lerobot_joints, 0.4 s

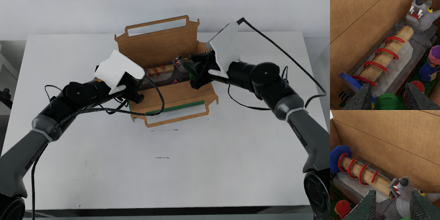R joints 15 103 -73 73 31 -85, 441 -64 195, 55 68 -49, 75 -66 -8, 32. L joints -19 92 -62 -59 22 68, 409 88 172, 61 -49 -62, -63 -78 0, 32. Camera 4 -3 850, 42 1 -91, 0 -100 -1
{"right_j1.pos": 15.0, "right_j2.pos": 102.9, "right_j3.pos": -72.7, "right_j4.pos": 72.6, "right_j5.pos": 31.1, "right_j6.pos": -85.1, "right_grip.pos": 34, "left_j1.pos": -19.3, "left_j2.pos": 92.3, "left_j3.pos": -62.2, "left_j4.pos": -59.0, "left_j5.pos": 22.2, "left_j6.pos": 68.5, "left_grip.pos": 34}

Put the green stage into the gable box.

{"right_j1.pos": 14.9, "right_j2.pos": 104.3, "right_j3.pos": -71.8, "right_j4.pos": 69.6, "right_j5.pos": 33.3, "right_j6.pos": -87.0, "right_grip.pos": 34, "left_j1.pos": -19.5, "left_j2.pos": 92.5, "left_j3.pos": -62.0, "left_j4.pos": -59.1, "left_j5.pos": 25.1, "left_j6.pos": 68.9, "left_grip.pos": 34}
